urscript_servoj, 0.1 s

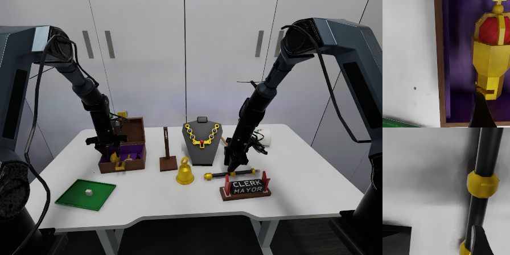R joints 17 132 -66 32 29 73, 327 -138 61, -6 26 -96, -99 -13 3, 33. L joints 1 134 -79 1 35 -5, 411 315 70, 3 0 -100, 9 -100 0, 39. Camera -175 34 505, 87 -5 -48, -6 -100 0
servoj([0.2973, 2.3070, -1.1550, 0.5543, 0.5014, 1.2694]) # right
rq_move(170) # right
servoj([0.0107, 2.3380, -1.3844, 0.0188, 0.6163, -0.0803]) # left
rq_move(156) # left

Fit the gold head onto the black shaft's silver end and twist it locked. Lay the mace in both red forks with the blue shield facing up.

servoj([0.3041, 2.3153, -1.1660, 0.5662, 0.4692, 1.2846]) # right
rq_move(172) # right
